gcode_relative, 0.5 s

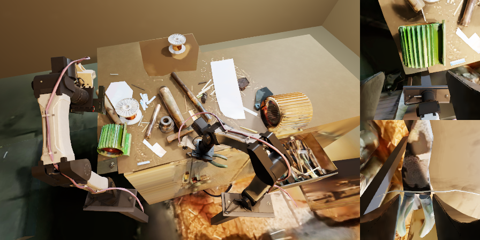R 210 -123 172, -4 22 -97, 99 -10 -6, 44. L 275 358 455, 45 0 -89, 1 -100 1, 87. Camera -149 -11 1064, 54 2 -84, 4 -100 0

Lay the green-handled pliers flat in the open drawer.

T1 G91 G1 X-40.0 Y0.1 Z13.9 A0.1 B0.2 C0.1 S0.0
